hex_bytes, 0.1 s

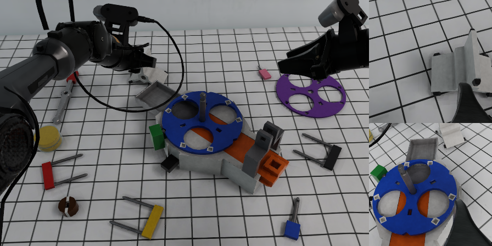R 173 379 446, -76 53 38, 54 20 81, 36. L -122 477 577, 21 71 67, 95 0 -30, 28. Camera 581, -2 77 63, 100 2 0

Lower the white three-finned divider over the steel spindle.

800800800800800800A507FF801816800800800B98
